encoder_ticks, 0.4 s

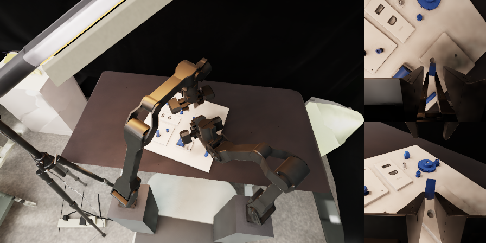R joints 45 95 37 31 19 0, 342 11 97, 83 36 -44, 46 -87 16, 9. L joints -30 116 113 -77 0 -58, 370 38 165, 16 -8 -98, 46 -88 15, 25. Camera -165 42 848, 56 3 -83, 11 -99 3
2560,3132,2464,2402,2267,2046,9,1709,3373,3337,1175,2043,1388,25

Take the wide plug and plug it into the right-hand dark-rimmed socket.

2560,3132,2464,2402,2267,2046,0,1699,3365,3206,1306,2046,1377,26
